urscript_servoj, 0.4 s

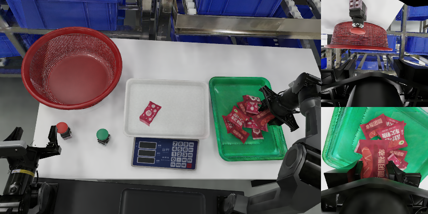R joints -20 100 -72 1 66 35, 308 -410 137, 4 -1 -100, 82 56 3, 38. L joints 3 0 3 6 21 -9, 174 320 149, 95 12 -30, -14 99 -5, 86. Camera -26 4 857, 41 -6 -91, 7 -99 10
servoj([-0.3550, 1.7487, -1.2481, 0.0119, 1.1530, 0.6078]) # right
rq_move(141) # right
servoj([0.0454, -0.0001, 0.0453, 0.1005, 0.3651, -0.1509]) # left
rq_move(0) # left

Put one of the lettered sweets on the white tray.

servoj([-0.3493, 1.7430, -1.2488, 0.0066, 1.1585, 0.6059]) # right
rq_move(156) # right
